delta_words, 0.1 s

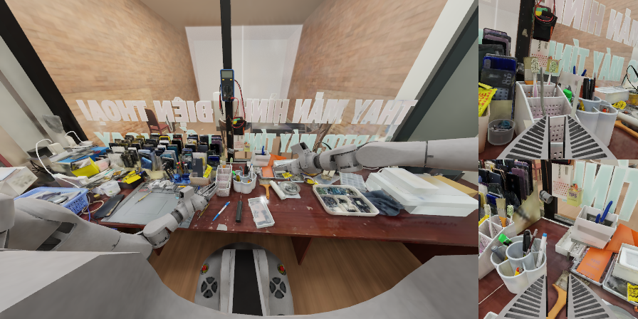R 210 411 616, -42 58 70, 86 0 52, 26. L -137 513 584, 52 5 85, 85 -15 -51, 18. Base. Camera 618, 0 50 86, 100 0 0

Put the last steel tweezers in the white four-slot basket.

R right 0 open 1 L left 1 up 6 near 13 tipnear 1 ccw 1 tipleft 3 close 1 B500500500
